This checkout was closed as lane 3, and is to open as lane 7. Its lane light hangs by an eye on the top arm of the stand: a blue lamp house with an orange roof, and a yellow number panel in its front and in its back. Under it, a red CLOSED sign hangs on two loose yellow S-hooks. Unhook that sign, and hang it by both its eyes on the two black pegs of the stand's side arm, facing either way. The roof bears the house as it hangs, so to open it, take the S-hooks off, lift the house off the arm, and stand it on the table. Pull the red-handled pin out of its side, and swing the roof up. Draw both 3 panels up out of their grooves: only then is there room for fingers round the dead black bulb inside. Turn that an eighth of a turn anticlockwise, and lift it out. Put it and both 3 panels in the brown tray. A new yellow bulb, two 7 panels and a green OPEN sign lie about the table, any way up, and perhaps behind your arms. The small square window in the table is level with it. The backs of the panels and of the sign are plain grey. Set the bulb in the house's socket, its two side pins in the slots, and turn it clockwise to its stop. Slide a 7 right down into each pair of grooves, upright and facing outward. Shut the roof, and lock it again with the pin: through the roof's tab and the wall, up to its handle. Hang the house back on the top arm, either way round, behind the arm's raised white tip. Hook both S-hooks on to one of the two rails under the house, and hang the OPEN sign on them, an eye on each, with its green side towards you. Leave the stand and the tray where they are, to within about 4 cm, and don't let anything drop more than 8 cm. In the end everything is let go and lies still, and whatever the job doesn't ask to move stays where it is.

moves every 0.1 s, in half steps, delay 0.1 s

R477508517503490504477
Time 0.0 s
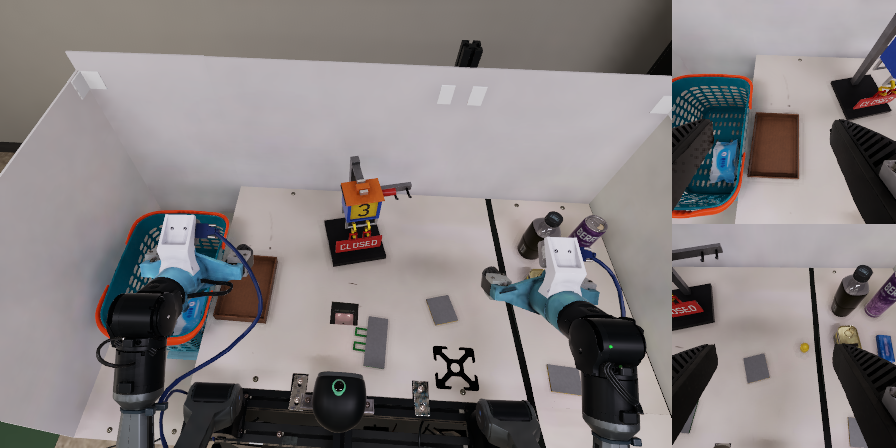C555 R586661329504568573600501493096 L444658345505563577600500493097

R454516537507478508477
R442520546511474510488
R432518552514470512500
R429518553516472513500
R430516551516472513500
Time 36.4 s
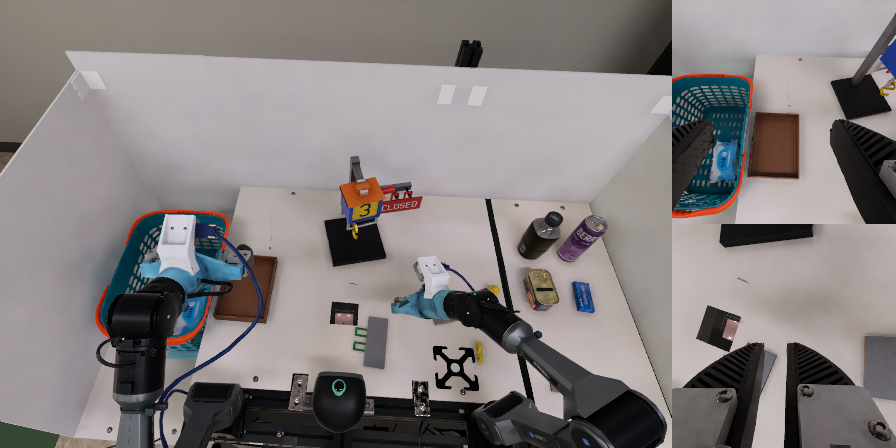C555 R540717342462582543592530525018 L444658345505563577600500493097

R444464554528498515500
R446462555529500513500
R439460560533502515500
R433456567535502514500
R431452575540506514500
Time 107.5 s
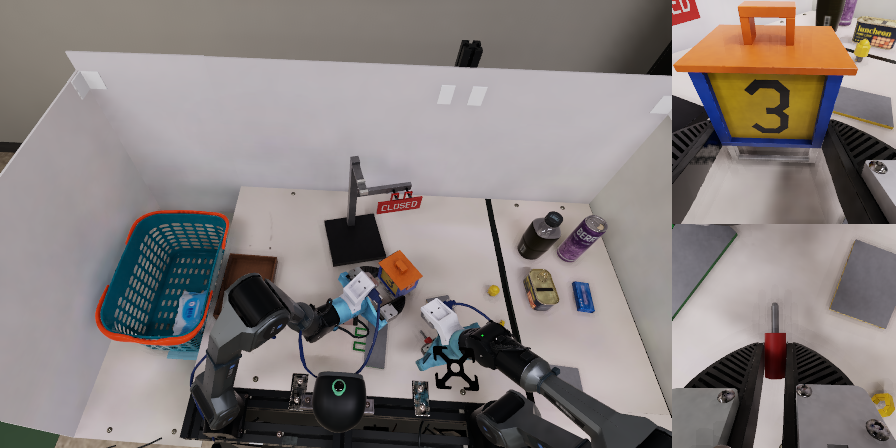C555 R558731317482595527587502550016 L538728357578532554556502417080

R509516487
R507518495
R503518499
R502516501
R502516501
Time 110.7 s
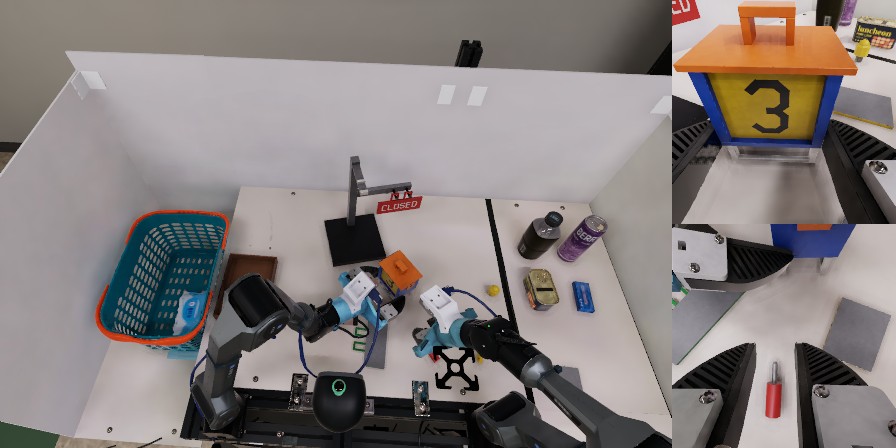C555 R553723329471587541584503553031 L538728357578532554556502417080

R500436586533504511500
R501462546520502506500
R500484518507502504500
R500492509
R501492507
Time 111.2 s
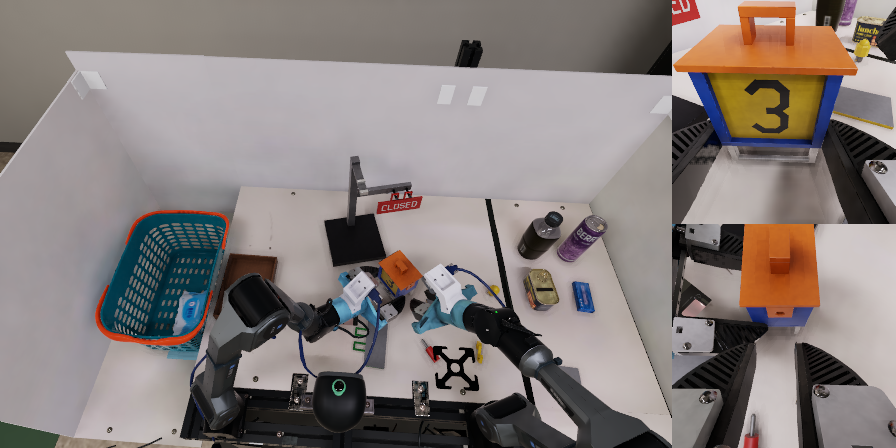C555 R552715342467577554585499553031 L538728357578532554556502417080

R501492507
R501492507
R502492505
R501494503
hold
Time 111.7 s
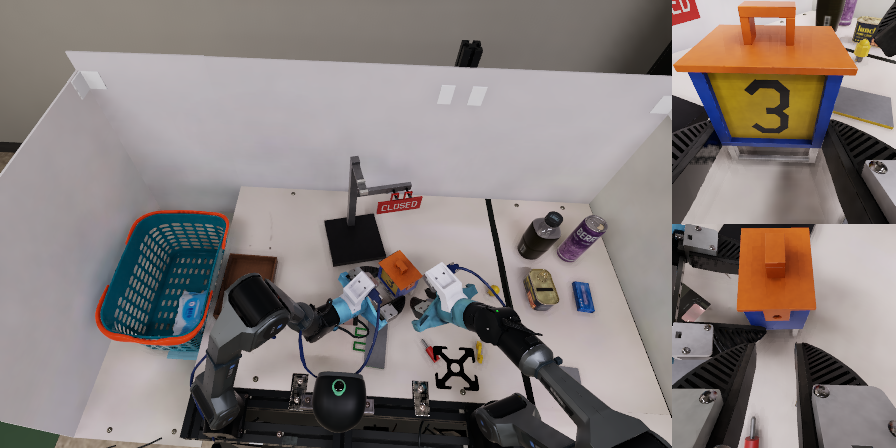C555 R552715342467577555586499552031 L538728357578532554556502417080

hold
hold
R492506516
R483514532504498502500
R479516536
R478514534
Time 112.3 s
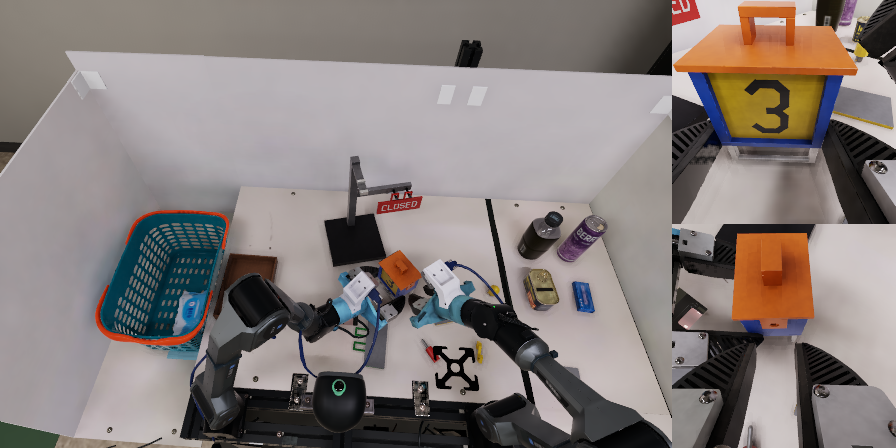C555 R551716346467576556586499552031 L538728357578532554556502417080

R482506526
R483502520
R486492513
R490484511
R488472510
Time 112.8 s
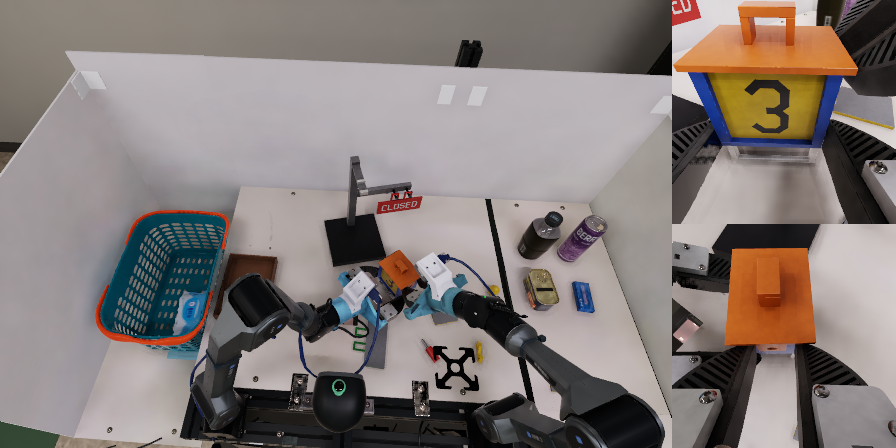C555 R549717350467576556586500552031 L537728357578532554557502418080

R486460513
R483450520
R480440526
R478438529503500499500 L504500497
R480448521495498497500
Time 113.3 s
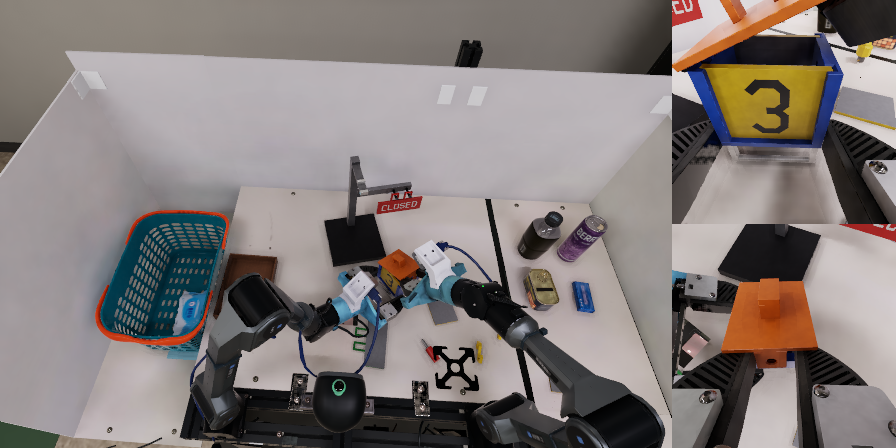C555 R546708354466575557586499552031 L537728357577532554557502418080

R480460521489498494500
R479464523488498493500
R476470528489498492500
R474476532490500493500
R471484537492500494500
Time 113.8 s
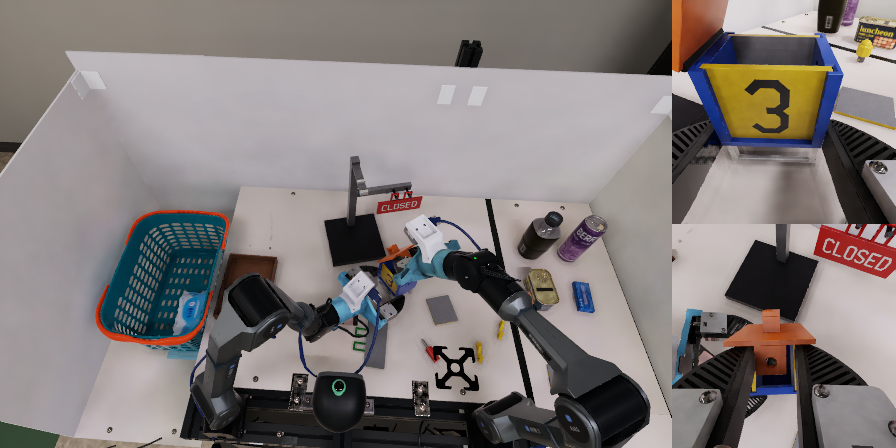C555 R542698361468578554585500552031 L537728357577532554557502418080

R471490539492500494500
R470500541493500496500
R469508542
R470516541
R471520537
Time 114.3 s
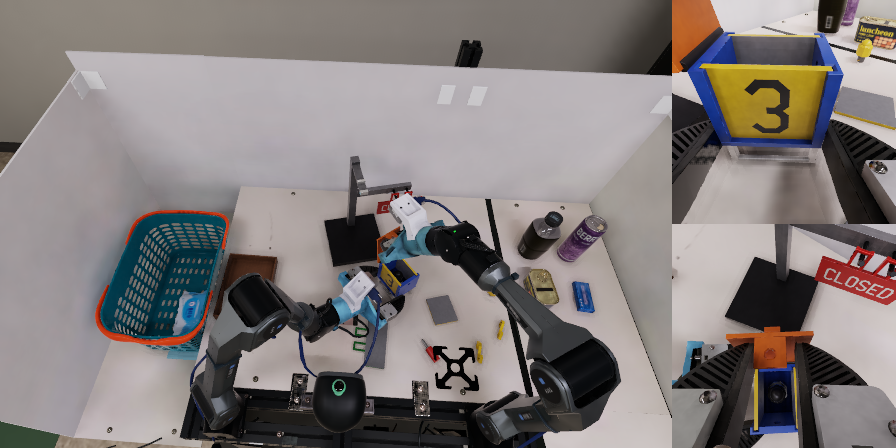C555 R535695371469580552586500551031 L537728357577532554557502418080

R476524533
R477526531
R492504507
R506480480
R521486452503498499484
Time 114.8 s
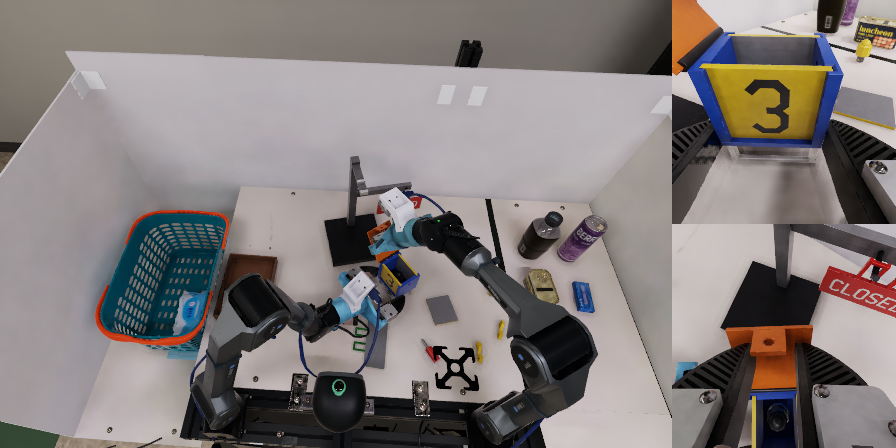C555 R532699377470581550586500551031 L537728357577532554557502418080

R531502428503498499484
R532518431501498498490
R529528432
R526532433504500500500
R526532433
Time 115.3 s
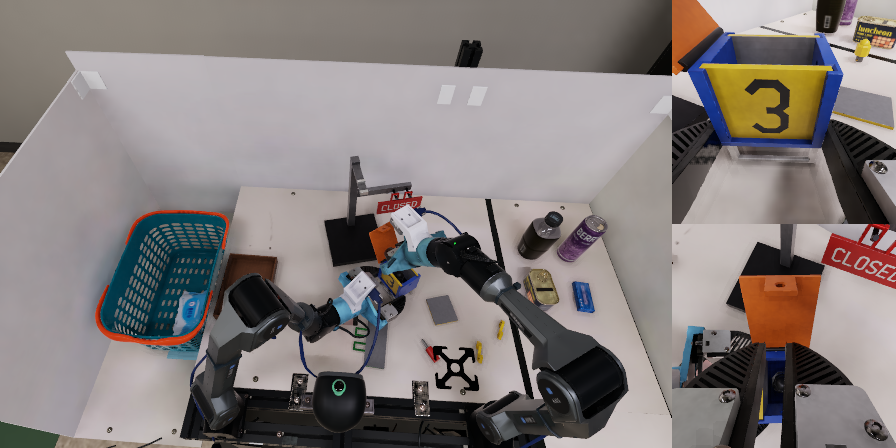C555 R537700364469580551586500552015 L538728357578532554556503418080

R518522453
R510518460504498502500
R503518461
R501520460504498500500
R502518462
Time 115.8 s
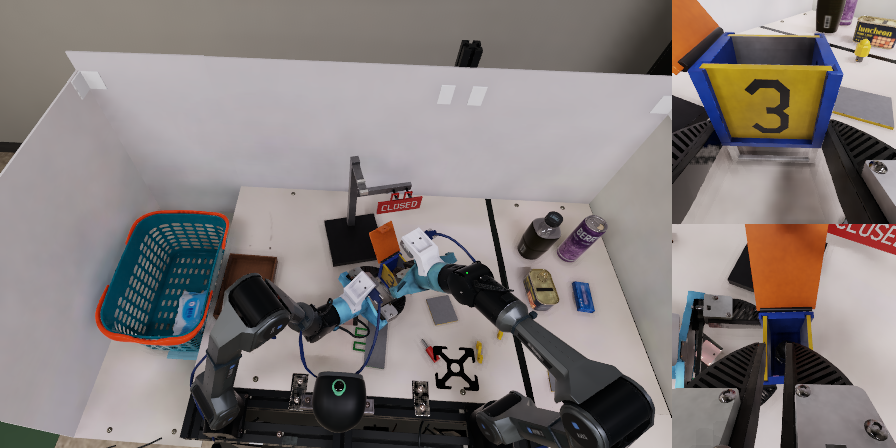C555 R541705355468579553586500552015 L538728357578532554556502418080

R502514470
R499514484502498501500
R496516495
R493516501
R493518501
